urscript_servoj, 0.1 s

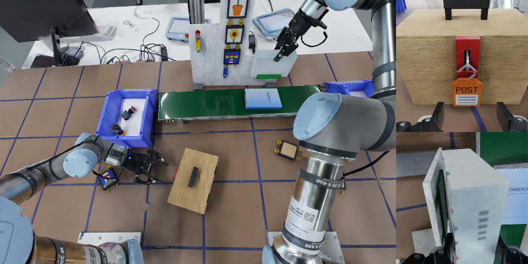R joints 77 -33 23 -65 -70 -281, 804 -332 217, -17 40 -90, -98 4 20, 49. L joints -70 -103 -132 -82 46 148, 341 155 82, -26 -83 -50, -96 30 0, 66. Camera 183 -26 814, 41 5 -91, -1 -100 -6
servoj([1.3444, -0.5788, 0.3960, -1.1285, -1.2297, -4.9091]) # right
rq_move(111) # right
servoj([-1.2248, -1.7911, -2.3046, -1.4246, 0.8055, 2.5803]) # left
rq_move(64) # left

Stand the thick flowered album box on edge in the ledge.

servoj([1.3461, -0.5812, 0.3986, -1.1297, -1.2288, -4.9090]) # right
rq_move(139) # right
